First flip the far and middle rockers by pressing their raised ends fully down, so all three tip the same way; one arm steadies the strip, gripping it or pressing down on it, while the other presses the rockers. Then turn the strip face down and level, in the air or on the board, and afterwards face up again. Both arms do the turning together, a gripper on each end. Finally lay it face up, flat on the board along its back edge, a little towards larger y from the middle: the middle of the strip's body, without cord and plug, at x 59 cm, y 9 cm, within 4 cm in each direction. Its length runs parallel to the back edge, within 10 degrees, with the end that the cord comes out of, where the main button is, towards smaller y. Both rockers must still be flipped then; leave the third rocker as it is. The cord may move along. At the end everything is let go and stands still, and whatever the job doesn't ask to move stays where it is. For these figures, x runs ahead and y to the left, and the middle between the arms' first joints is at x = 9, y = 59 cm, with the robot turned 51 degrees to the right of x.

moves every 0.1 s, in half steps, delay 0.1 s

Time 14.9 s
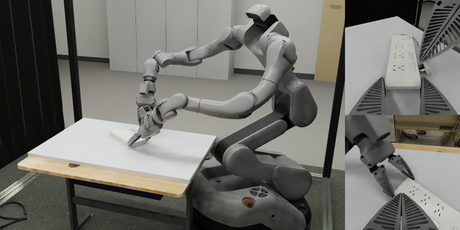C520 R461690720486578439402499521000e534631825 L456703708458571557580499560092e573628643

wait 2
R504486508497498501500 L506496494497500497490
R507474517497496501500 L512488490494502494490
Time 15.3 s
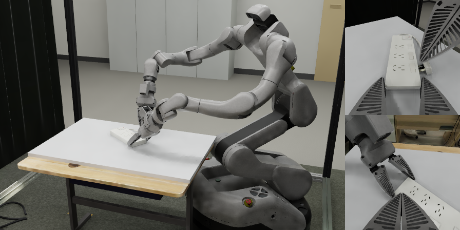C520 R461689720486577438402499521000e534631825 L456703708458571557580499560092e573628642

R515476524496486499500 L530486468493508495490
R520480528494478498500 L545482450494512498490
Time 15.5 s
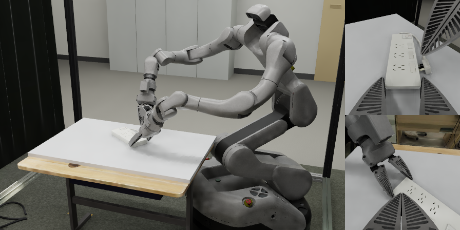C520 R463687722488577437402500518000e534629827 L458703707461573556581498559092e573627641

R513488530496476501540 L557488436494514500490
R511496527495472502540 L566492430496516501490
